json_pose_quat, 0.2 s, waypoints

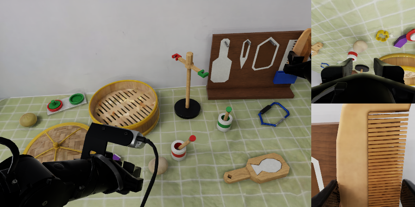R 563 -379 168, 99 -7 -8, -7 -100 -1, 54. L 252 106 124, 51 -38 -77, 42 89 -16, 41. Camera 18 20 539, 71 4 -70, -1 -100 -7
{"right": {"position": [0.563, -0.379, 0.168], "rotation": [0.021, 0.735, -0.028, 0.677], "gripper": 0.054}, "left": {"position": [0.252, 0.106, 0.124], "rotation": [0.306, 0.177, 0.924, -0.146], "gripper": 0.041}}

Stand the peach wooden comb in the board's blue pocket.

{"right": {"position": [0.573, -0.378, 0.175], "rotation": [0.021, 0.727, -0.023, 0.686], "gripper": 0.043}, "left": {"gripper": 0.040}}
